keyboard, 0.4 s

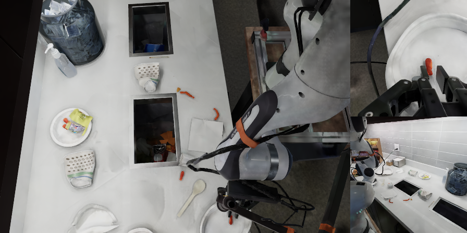R 188 875 0, -11 71 -69, -99 0 16, 19. Camera 904, 0 93 36, 100 0 0

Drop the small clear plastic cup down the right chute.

> a9 r42 w50 z40
